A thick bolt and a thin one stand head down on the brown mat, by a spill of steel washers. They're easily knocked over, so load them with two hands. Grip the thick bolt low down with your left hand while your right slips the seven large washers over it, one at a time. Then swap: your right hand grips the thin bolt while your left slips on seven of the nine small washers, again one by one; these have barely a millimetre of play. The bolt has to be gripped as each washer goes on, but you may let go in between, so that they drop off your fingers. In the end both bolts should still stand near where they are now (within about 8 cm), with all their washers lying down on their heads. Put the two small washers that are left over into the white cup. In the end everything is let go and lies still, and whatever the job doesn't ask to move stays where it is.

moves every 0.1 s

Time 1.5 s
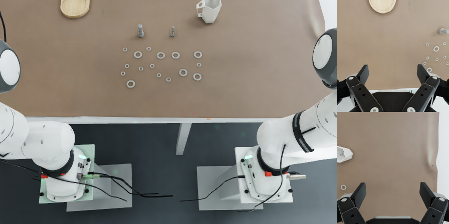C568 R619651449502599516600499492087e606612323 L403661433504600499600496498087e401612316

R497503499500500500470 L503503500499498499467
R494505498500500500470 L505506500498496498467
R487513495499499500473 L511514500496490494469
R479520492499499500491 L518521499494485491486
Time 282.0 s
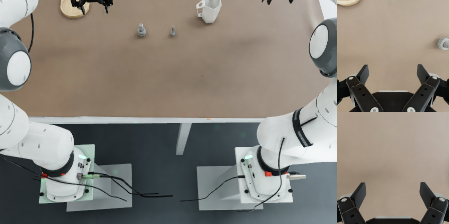C568 R616706448500600500600500508088e607614331 L433708436500600499600500508087e405613323

R500501502
R500501502
R500501502
R500501502
R500501502
R500501502
R500501502
R500501502
R500501502
R500501502
R500501502
R500501502
R500501502
R500500502
R500500502
R500499502
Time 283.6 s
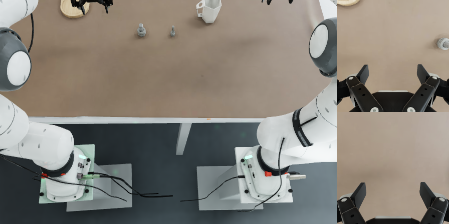C568 R616706448500600500600500508088e607614331 L433708436500600499600500508087e405613323

done
